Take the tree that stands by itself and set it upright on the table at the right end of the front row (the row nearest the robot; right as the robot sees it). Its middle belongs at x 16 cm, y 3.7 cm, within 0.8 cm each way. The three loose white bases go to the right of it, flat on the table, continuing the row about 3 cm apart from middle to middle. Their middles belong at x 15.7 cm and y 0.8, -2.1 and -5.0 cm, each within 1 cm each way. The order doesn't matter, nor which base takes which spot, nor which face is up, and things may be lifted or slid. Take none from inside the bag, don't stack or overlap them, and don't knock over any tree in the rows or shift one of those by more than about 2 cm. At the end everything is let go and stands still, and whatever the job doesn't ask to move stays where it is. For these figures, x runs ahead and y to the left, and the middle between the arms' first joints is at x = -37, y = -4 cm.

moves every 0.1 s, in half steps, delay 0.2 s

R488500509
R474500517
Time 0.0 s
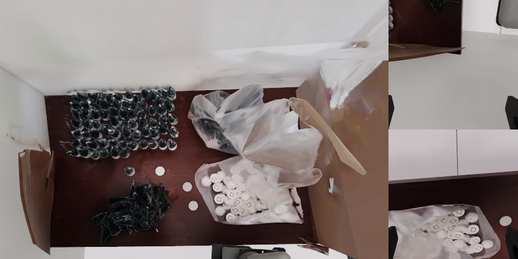C579 R522677217498600498400498505089e579619157 L424633200502596528500528404089e386568108

R446498534503498500500e473528545
R429496551506498499500e462528562
R413488569508498499500
R407486577510500500500
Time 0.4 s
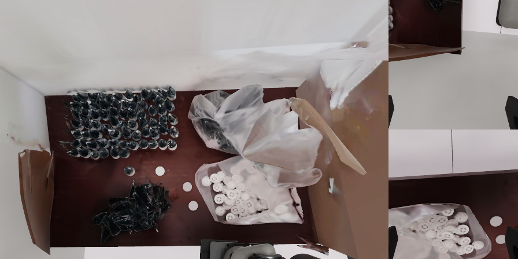C579 R513678220498600497400498503089e575623163 L424633200502596528500528404089e386568108

R396488571507498501500
R397488570507498501500e431494585
R399486574508498499500
R399488571507498501500
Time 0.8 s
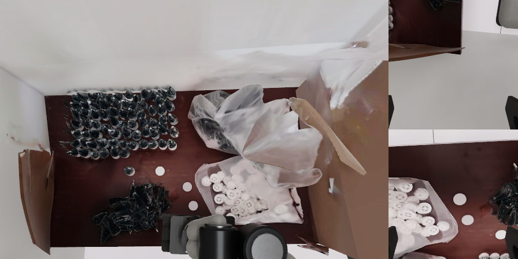C579 R493677236500600501400500502089e561627180 L424633200502596528500528404089e386568108

R410492557506498499500
R426492546e439476552
R449492533e460466538
R466492527504500501500
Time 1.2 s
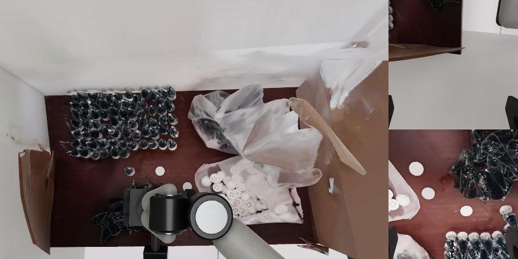C579 R478677245500600503400500501089e550625190 L424633200502596528500528404089e386568108

R483494515
R492500504e496490505
Re502490501
hold
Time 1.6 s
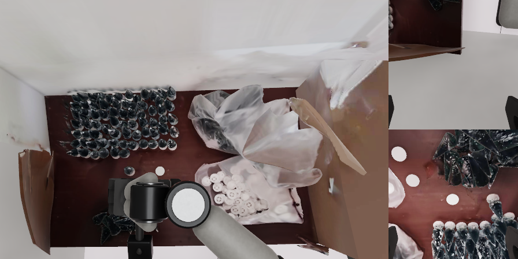C579 R474675248500600505400500500089e545622194 L424633200502596528500528404089e386568108

hold
hold
hold
hold
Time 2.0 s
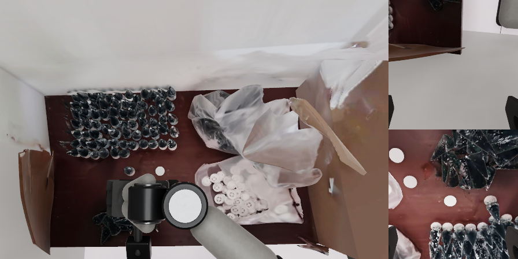C579 R474675248500600505400500500089e545621195 L424633200502596528500528404089e386568108

hold
R488510509503504500460
R476520514506508499460
R449536526511514499460e462502516
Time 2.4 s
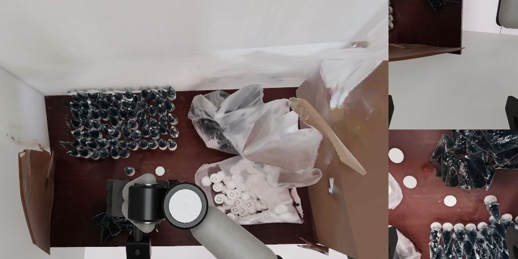C579 R474676249501600506400501502075e543621195 L424633200502596528500528404089e386568108

R427550532514518501473e444502520
R427550535516518500489
R430538537516516500500
R446540527510512500500
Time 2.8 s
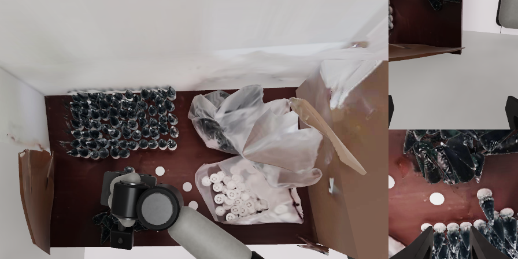C579 R464686256503599515401501515027e536623197 L424633200502596528500528404089e386568108

R461544515506508502500e455504508
R479532511e471494508
R496518512
R497502510
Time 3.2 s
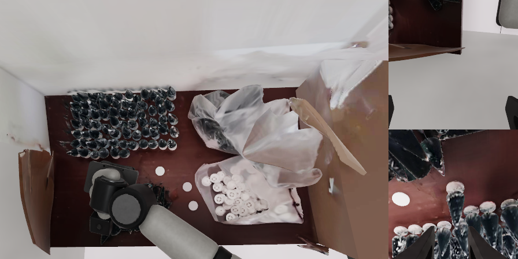C579 R456695260504598519402500522027e527626199 L424633200502596528500528404089e386568108

R493496502
R494496501
R497496500
R497496500
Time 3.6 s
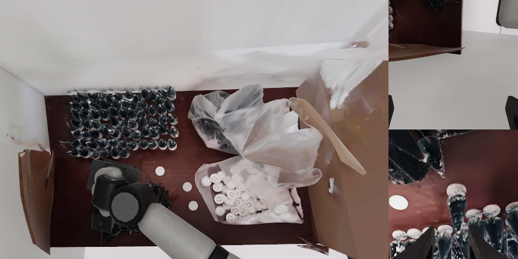C579 R456695261504598520403500523027e526625199 L424633200502596528500528404089e386568108

R497496500
R497496500
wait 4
R499510504
R497522508
R498530509
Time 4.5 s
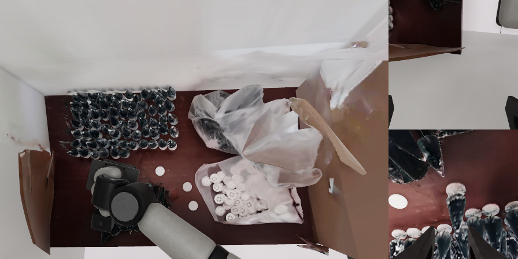C579 R456695262504598521402500522027e525625200 L424633200502596528500528404089e386568108

R498532509
R498526503
R497518500
R497510498
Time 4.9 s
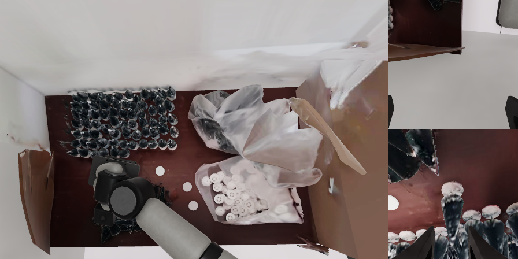C579 R455700264504598521403500522027e522626200 L424633200502596528500528404089e386568108

R501506498
R501504498
R501504498
R501506498
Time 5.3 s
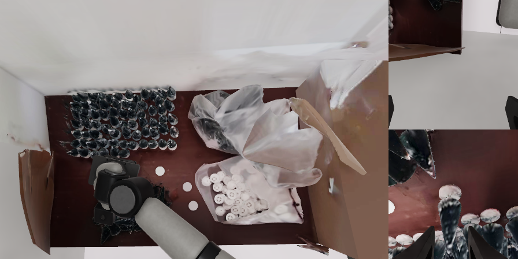C579 R455700264504598521402499522027e521626200 L424633200502596528500528404089e386568108

R502506497
R501504498
hold
hold
hold
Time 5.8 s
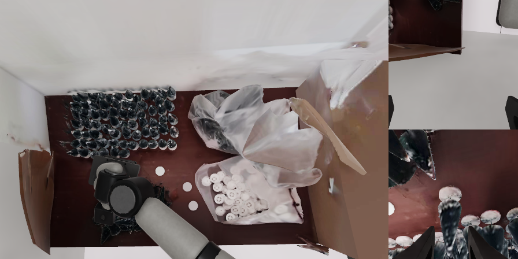C579 R455701264504598521403500522027e521626200 L424633200502596528500528404089e386568108

R501502498500500497494
R500500500500500497494
R498500499500500500488
R500498500500500500488
R501500498500500500490
R500500500500500500493
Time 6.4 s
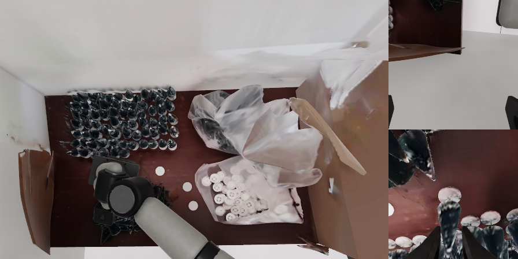C579 R455701264504598520403500522009e521626200 L424633200502596528500528404089e386568108

R500500500500500500495
hold
hold
hold
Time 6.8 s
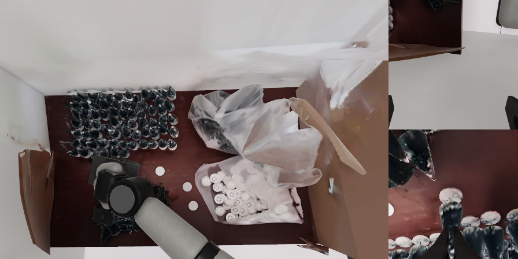C579 R455701264504598520403500522003e521626200 L424633200502596528500528404089e386568108

R500494500500500500504
R500490500
R506486512
R511486521
R514488534
R516498538
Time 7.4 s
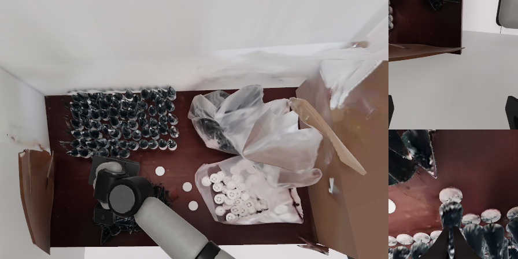C579 R457699266505598521402501522003e520625200 L424633200502596528500528404089e386568108

R508498529
R504496521
R497496510
R498498506
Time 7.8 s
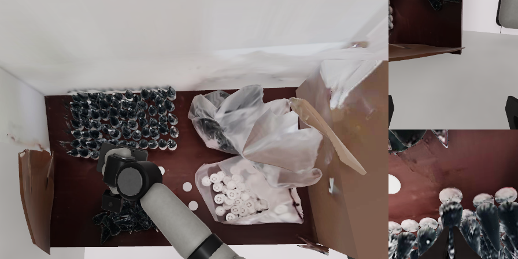C579 R459699271505598520403500523003e518623202 L424633200502596528500528404089e386568108

R498496503
R498496503
R499498504
R498498503
hold
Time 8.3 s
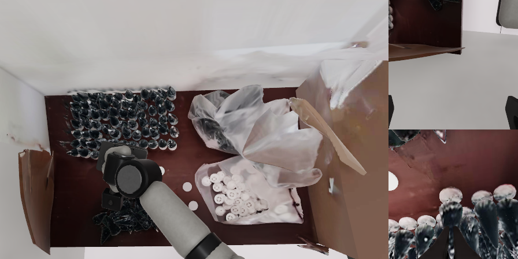C579 R459699272505598520403500522003e517623202 L424633200502596528500528404089e386568108

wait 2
R496504505
R494508508
R492508507
R491506505
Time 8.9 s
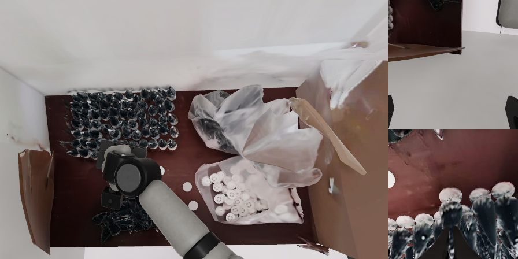C579 R459700273505598520403500523003e516622202 L424633200502596528500528404089e386568108

R495504503
hold
hold
hold
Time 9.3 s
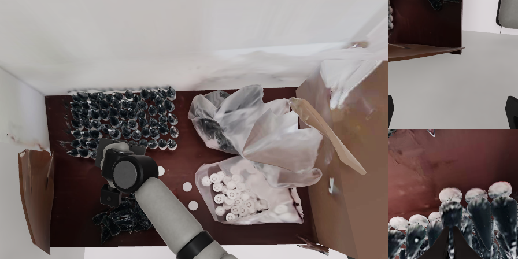C579 R458701274505598520403500522003e513622203 L424633200502596528500528404089e386568108

hold
R500498500498500499515
R500498500498500499515
R496486489501500498510
R496476476
R521488460493502502500
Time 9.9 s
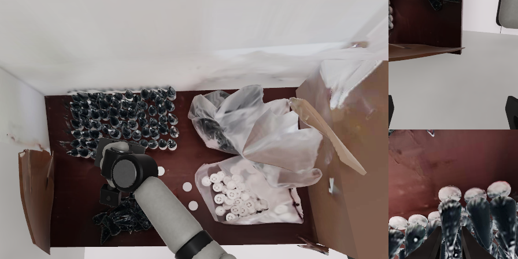C579 R458700273505598520402501522017e515622202 L424633200502596528500528404089e386568108

R557510450485508503500
R588532462482510501500
R593544471482510501500
R570542481486506502500
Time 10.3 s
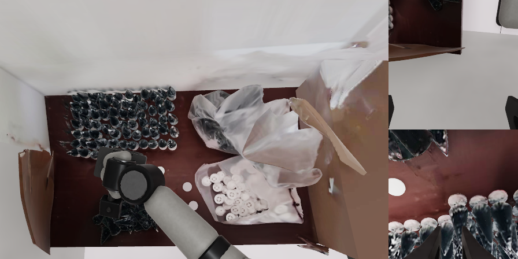C579 R464698266503599515403499524017e524624201 L424633200502596528500528404089e386568108

R547540489490504503500
R516530495495502503500
R505526497
R500514497
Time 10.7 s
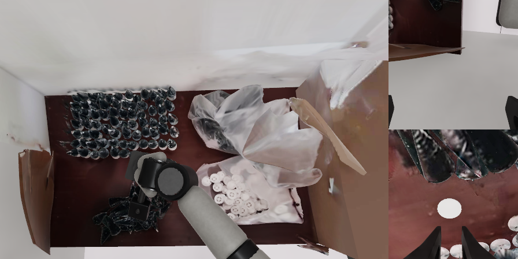C579 R475706264502600507404500527017e530625199 L424633200502596528500528404089e386568108

R495504496
hold
hold
hold
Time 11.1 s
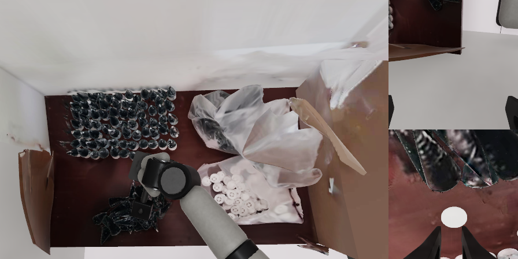C579 R475708264503600507404501527017e530626199 L424633200502596528500528404089e386568108

hold
R497510498500500500519
R497518498500500500519
R497524498498500499511
R500522497
R498516499
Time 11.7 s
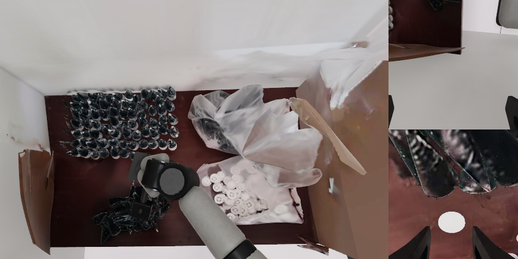C579 R475710263503600507404501527035e529627199 L424633200502596528500528404089e386568108

R497510500
R500506500
R500504500
R500504497
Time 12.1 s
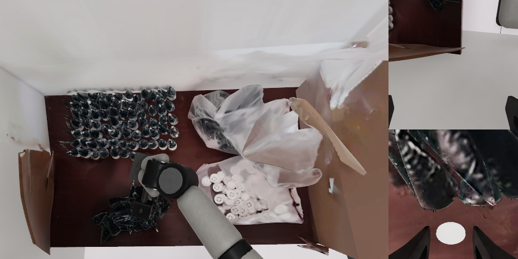C579 R475712264503600507404501527035e527627199 L424633200502596528500528404089e386568108

R501504498
R501504498
R501504498
R501504498
R501504498
R501504498
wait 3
R501504498
R501504498499500502495
R501504498499500502495
R502504497500500500494
R502504497500502500494
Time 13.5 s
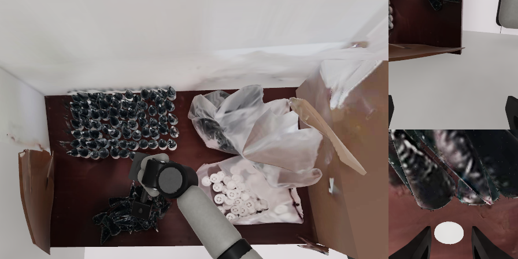C579 R474712264502600507404500527031e527627199 L424633200502596528500528404089e386568108

R501502498500500500494
R501502498500500500494
R498502499500500500494
R500498497500500500494
